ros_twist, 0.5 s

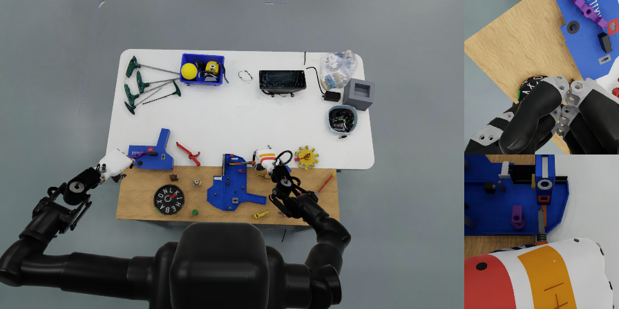R 436 -106 36, -1 64 -77, 100 2 0, 13, tips -40 132 182, -44 169 202, -46 125 145, -65 132 133, -87 137 128. L 339 372 188, -9 -18 -98, 87 -49 1, 26, tips 36 107 196, 39 168 208, 41 119 149, 61 124 139, 84 127 136. Camera 79 -25 1306, 29 1 -96, 4 -100 0

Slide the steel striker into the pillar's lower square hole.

right_twist: {linear: {x: 0.000, y: 0.011, z: -0.024}, angular: {x: 0.00, y: 0.00, z: 0.00}}
right_gripper: {position: 0.000}
right_thumb: {thumb_x: 0.000, thumb_y: 0.000, thumb_z: 0.000}
right_index: {index_x: 0.000, index_y: 0.000, index_z: 0.000}
right_middle: {middle_x: 0.000, middle_y: 0.000, middle_z: 0.000}
right_ring: {ring_x: 0.000, ring_y: 0.000, ring_z: 0.000}
right_little: {little_x: 0.000, little_y: 0.000, little_z: 0.000}
left_twist: {linear: {x: 0.000, y: 0.000, z: 0.000}, angular: {x: 0.00, y: 0.00, z: 0.00}}
left_gripper: {position: 0.024}
left_thumb: {thumb_x: 0.000, thumb_y: 0.000, thumb_z: 0.000}
left_index: {index_x: 0.000, index_y: 0.000, index_z: 0.000}
left_middle: {middle_x: 0.000, middle_y: 0.000, middle_z: 0.000}
left_ring: {ring_x: 0.000, ring_y: 0.000, ring_z: 0.000}
left_little: {little_x: 0.000, little_y: 0.000, little_z: 0.000}
